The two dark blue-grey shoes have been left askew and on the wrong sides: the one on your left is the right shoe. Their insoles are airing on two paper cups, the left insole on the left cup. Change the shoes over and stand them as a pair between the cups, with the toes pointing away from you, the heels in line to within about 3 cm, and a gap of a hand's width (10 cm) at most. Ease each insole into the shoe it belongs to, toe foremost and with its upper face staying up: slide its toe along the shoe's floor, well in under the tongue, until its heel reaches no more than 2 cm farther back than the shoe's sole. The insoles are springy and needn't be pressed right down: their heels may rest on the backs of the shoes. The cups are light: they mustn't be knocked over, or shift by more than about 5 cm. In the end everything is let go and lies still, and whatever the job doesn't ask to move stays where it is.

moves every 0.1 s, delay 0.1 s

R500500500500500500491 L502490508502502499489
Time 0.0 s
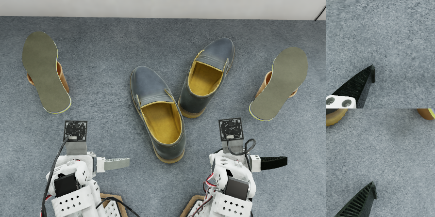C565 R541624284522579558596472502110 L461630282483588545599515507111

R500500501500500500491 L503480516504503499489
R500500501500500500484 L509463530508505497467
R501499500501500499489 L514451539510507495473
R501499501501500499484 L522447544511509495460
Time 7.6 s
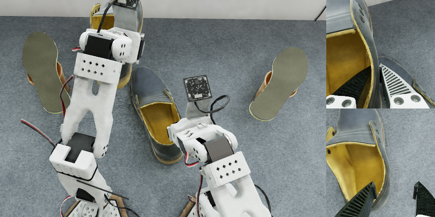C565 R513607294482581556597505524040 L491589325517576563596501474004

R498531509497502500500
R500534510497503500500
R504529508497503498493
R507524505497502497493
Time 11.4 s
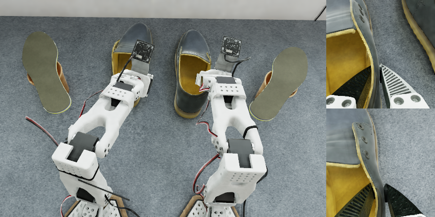C565 R534622325506582557598507479006 L495622328519573566594504467004

R503500500 L499503498
R502500500 L499503499
L499502500
hold
hold
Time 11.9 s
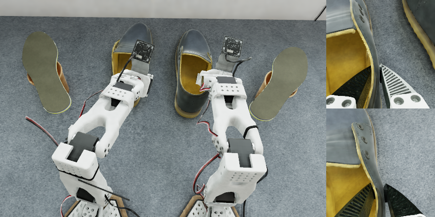C565 R535622325507582557597507478006 L495622328519573566594504467004

R500500500500500500515 L499500500500500501517
R499500500500500500515 L498501500500500501517
R495489496500498500518 L495488495500499500519
R491477492500497500509 L492476491500498500509
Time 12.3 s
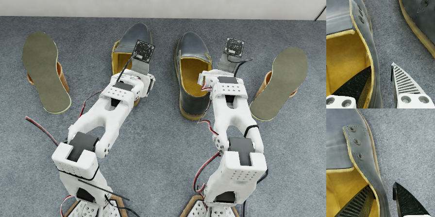C565 R536622325508582556597507476019 L495621328519572566594505466019

R493465482501494497507 L485464482500492495506
R496456475503490493500 L478462474498485491500
R503469473505478481507 L469475475498472480506
R509484473507469471506 L463492479498461471506
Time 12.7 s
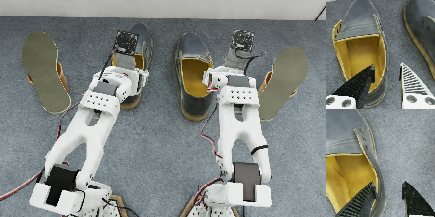C565 R537607316510579560599495490028 L487605320516568571599490488028

R510494474506468465510 L463502479499458467508
R509496476506468461507 L465500479504459466506
R510500475504471459510 L467502477505460466508
R510501475502474456506 L470502476506461465505
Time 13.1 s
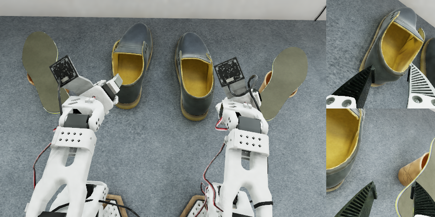C565 R542606307520568571583450524038 L473605312504563577578450537037

R510505475498480459507 L472503475508463467507
R511510475495485463500 L471506475508464469505
R510513481494491474500 L470512476506465473500
R507512488494496484500 L469516477506466477500
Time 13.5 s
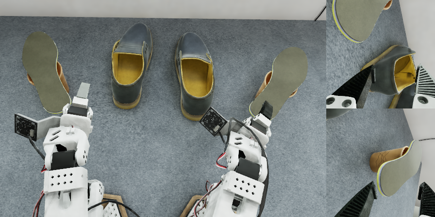C565 R549609297536555575537417542045 L460606303487554583519419555044

R501508495496497492500 L475516482504473483500
R497504499498497497500 L481514486502479488500
R496502501499497499500 L490509492501489493500
R496502501499497499500 L496505497500496497500
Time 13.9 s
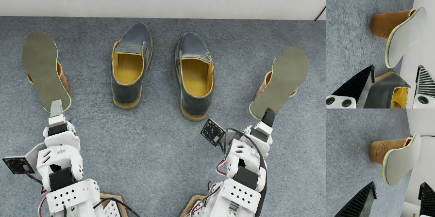C565 R551611294541553574529416545045 L451611296470553579481415550045

R496502501499497499500 L499502498
R496503501498497499500 L499502498
R496502501499497499500 L499502499
R498501501 L500502499
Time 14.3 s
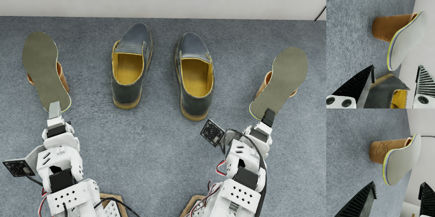C565 R551611294541554574528416546045 L450611296470553579480415549045

hold
hold
hold
hold
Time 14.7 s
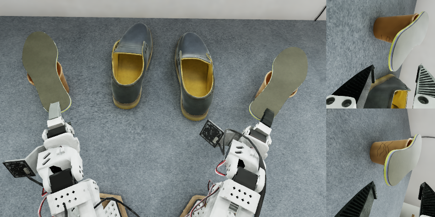C565 R551611294541554574527416546045 L450612295470554579480416550045

hold
R501503503 L498502504501500501500
R502506506502499499500 L497504508503500501500
R503508508503499499500 L497506510503500502500
R504509508503500499500 L497507510503500501500
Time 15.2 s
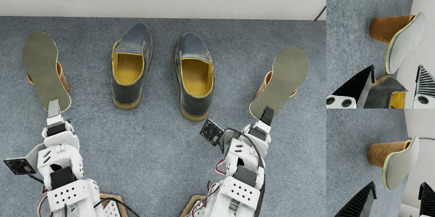C565 R552612297541549577525413543045 L449612298469549581481413545045

R504508507503500499500 L497507509503500501500
R503508506503500499500 L497507508503500501500
R503506506503500498500 L498505507504500502500
R503506505503500498500 L498503507505501502500
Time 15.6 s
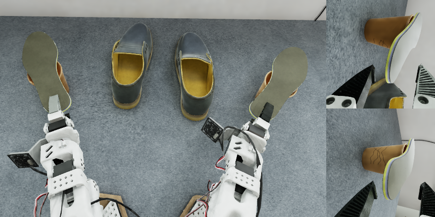C565 R553614300542543580522410537045 L448614301468544584483410540045

R503504505505500497496 L498503507505500502500
R503503506505500497500 L498502506505500502500
R504503505504500498500 L498501505505500502495
R503502505504500498500 L499500505504500502495
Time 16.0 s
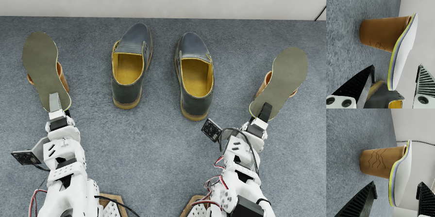C565 R554616302543536583518407531042 L447615304466536587485407533044

R503496505503500498478 L499497504502501501476
R503493504501500499478 L499492504501501501479
R502486503503500499465 L499485504503501502466
R502480503505500498476 L500481503505501502477
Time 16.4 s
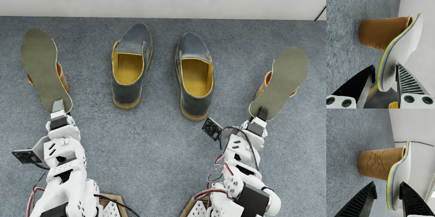C565 R555615303544534583517406530019 L447614305466535587486406532017

R502474502507501496488 L501477501506501502488
R501474499506501497494 L501473500506501503494
R501461500508501496494 L502459500507501503495
R501453500508501496495 L503449501506502503495
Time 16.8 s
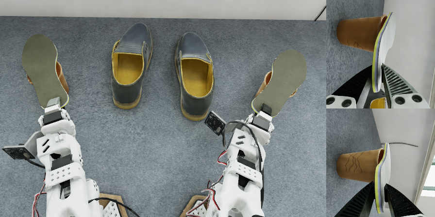C565 R555606304544528585514404524007 L446605305465529589488404527006

R492452498506498497495 L516451497502507501495
R482457496502494499495 L530459492497513499495
R467464489498488501495 L541464484493519499495
R456469484495483503495 L546466478490523498495
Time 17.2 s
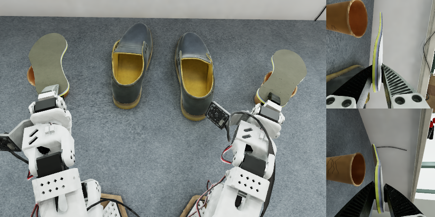C565 R548590301537531587513405528006 L456588302481538591491407537006

R453469476494480503495 L544471476489524498495
R453469470492478503495 L539477476488524498495
R458474470492478504495 L531489483488520498495
R464481473491479506495 L524496489491516499495
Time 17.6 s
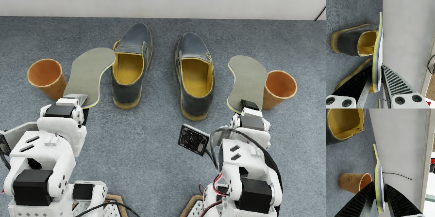C565 R529580290508544589505410544006 L472579292510552585502415553006

R472492482491483508495 L513499495495509499495
R477497489492487509495 L505498499500503500495
R488499494495493506495 L502498500
R497498498 L501498501
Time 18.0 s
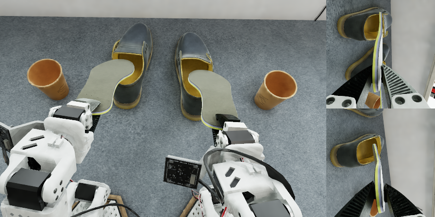C565 R520579284487554583503417555006 L475579291516556581506418556006

L501498501
hold
hold
hold
hold
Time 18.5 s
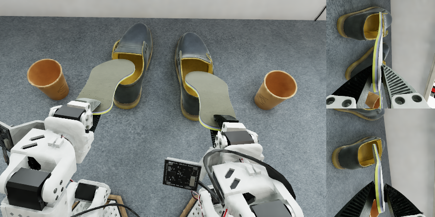C565 R519579284486555583503417555006 L475579291517556581506418556006

hold
hold
hold
R499507507499501500495 L502506507498500500495
R498514514 L504512514
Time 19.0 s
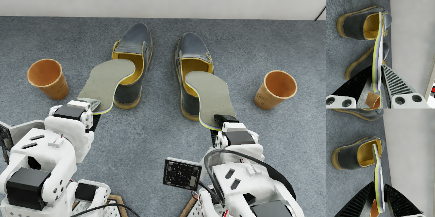C565 R519579285486554583504417555006 L476579292517556581506418556006

R498520518498501501506 L505517519497501500506
R499522520498502501500 L505522521495501501500
R499522521498502501500 L506522522495501501500
R499523521498502501500 L506521522496501500500
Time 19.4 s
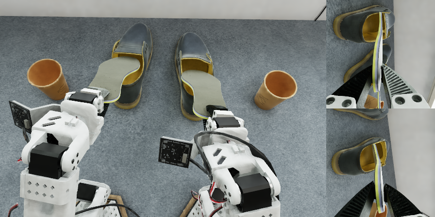C565 R518586293486556582506418557006 L478586300517560578507420559006

R499524519499501500507 L505521520
R499525518 L504523519
R500526515502500500500 L503525515502499499500
R501529513504500499500 L502528512505499497500
